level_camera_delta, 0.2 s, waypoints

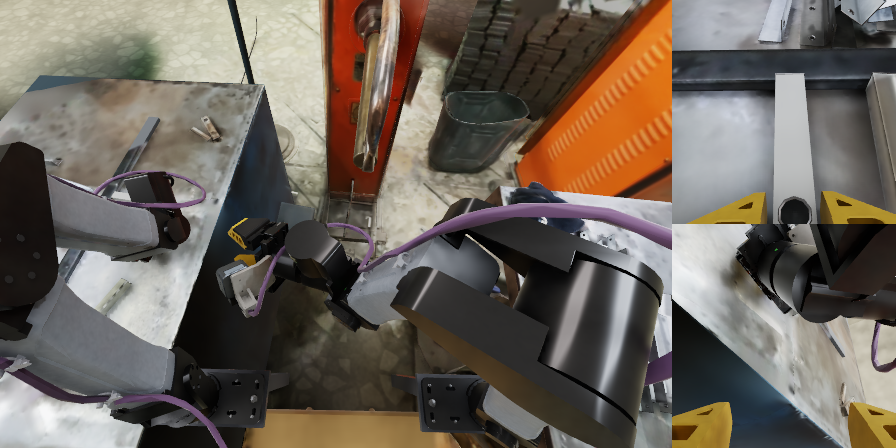R -174 450 185, -92 21 34, 0 -84 54, 48. L -446 526 233, -87 49 11, 12 0 99, 18. Camera 539, -1 89 45, 100 1 0

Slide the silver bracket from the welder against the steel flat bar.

R500500500500500500501 L498500501500501500513
